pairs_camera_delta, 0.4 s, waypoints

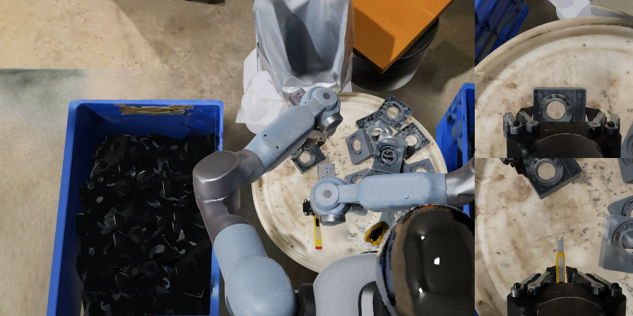R 213 146 1766, 1 20 98, 100 -1 0, 16. L 191 -13 1829, -1 37 93, 85 -48 20, 80. Camera 1718, 0 -36 -93

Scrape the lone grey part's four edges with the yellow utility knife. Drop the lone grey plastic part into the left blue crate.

R: position x=+26 y=-40 z=-48 rotation rx=+6.7 ry=-9.4 rz=-3.8 grip=-16 | L: position x=-1 y=-13 z=-42 rotation rx=+3.9 ry=+2.9 rz=-4.0 grip=-40
